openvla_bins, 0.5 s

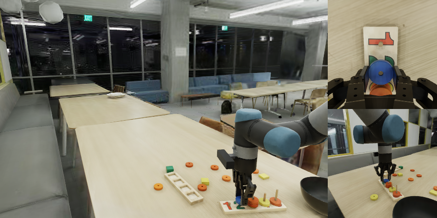R 265 299 731, 1 97 23, -7 -23 97, 34. Camera 509, -1 -97 -23

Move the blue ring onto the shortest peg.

110 126 125 128 128 128 1
